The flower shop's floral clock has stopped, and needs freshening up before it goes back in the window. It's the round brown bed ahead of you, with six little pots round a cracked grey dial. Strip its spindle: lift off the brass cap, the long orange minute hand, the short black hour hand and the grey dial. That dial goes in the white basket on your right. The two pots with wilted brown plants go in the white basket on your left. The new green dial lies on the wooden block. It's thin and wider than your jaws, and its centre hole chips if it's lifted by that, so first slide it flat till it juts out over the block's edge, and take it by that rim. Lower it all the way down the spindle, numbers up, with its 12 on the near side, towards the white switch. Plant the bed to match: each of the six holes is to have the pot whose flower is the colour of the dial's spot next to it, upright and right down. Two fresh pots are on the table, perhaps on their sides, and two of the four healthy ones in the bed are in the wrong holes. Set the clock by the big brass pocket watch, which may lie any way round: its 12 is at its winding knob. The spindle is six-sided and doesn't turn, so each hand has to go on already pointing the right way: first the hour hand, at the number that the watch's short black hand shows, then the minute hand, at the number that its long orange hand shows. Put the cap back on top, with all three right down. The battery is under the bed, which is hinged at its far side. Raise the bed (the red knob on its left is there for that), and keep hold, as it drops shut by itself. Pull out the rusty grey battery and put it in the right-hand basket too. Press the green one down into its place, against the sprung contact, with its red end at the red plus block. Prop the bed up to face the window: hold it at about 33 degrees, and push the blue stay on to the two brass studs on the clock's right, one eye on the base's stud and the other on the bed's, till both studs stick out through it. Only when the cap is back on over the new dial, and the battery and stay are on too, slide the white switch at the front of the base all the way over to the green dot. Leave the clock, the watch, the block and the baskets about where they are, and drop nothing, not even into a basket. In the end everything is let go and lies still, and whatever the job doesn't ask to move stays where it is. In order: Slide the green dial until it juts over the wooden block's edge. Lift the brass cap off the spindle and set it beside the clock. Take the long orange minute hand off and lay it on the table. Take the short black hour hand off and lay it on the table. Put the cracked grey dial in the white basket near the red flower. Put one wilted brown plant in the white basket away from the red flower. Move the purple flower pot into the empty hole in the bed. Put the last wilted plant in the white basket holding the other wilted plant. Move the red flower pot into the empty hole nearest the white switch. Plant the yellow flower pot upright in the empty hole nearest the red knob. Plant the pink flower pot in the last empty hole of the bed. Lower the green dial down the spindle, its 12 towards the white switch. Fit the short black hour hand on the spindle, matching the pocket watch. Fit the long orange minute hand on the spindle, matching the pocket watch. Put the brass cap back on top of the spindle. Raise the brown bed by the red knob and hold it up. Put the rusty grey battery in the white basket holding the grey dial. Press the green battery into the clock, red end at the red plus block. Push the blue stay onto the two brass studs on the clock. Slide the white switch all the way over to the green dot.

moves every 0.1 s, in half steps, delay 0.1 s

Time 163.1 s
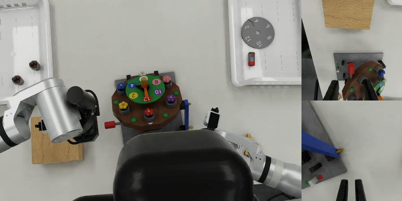C579 R535782271492598516595513472010e599706237 L458741281510599502484500599038e396682248

R464514471541450491500
R458516476541450491500
R456518480541450489500
R445518487543450490500e472520472
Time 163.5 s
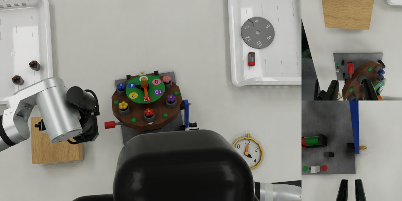C579 R526784267485587547598507518010e596709230 L458741282510599502484500599038e395680248

R438516493543450490500e466522477
R445516491533458491500
R452512496529466492500
R474506504516482495500
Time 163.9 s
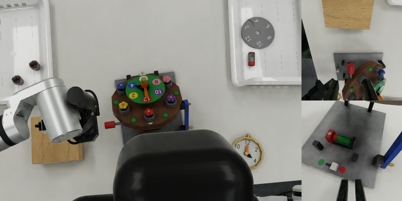C579 R514787266472572564587491549010e591713227 L458741282510599502484500599038e395680249

R494504499
hold
hold
hold
R497516508500500500490
